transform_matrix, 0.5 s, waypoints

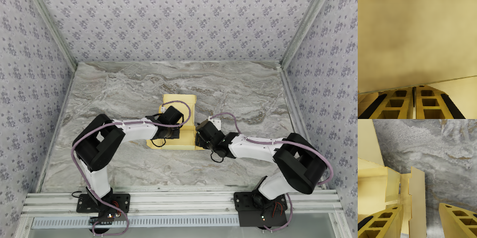R 259 -107 36, 56 15 -81, -5 -98 -21, 45. L 307 39 15, 43 -21 -88, -12 -98 18, 0. Camera -186 15 942, 52 -1 -86, -1 -100 0
right matrix: 0.825 -0.047 0.563 0.259 -0.157 -0.976 0.149 -0.107 0.543 -0.211 -0.813 0.036; gripper: 0.045
left matrix: 0.897 -0.123 0.425 0.307 -0.033 -0.977 -0.212 0.039 0.441 0.176 -0.880 0.015; gripper: 0.000

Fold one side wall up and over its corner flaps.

right matrix: 0.810 -0.058 0.583 0.261 -0.081 -0.997 0.014 -0.113 0.580 -0.059 -0.812 0.038; gripper: 0.016
left matrix: 0.907 -0.127 0.402 0.302 -0.040 -0.975 -0.216 0.040 0.420 0.180 -0.890 0.012; gripper: 0.001
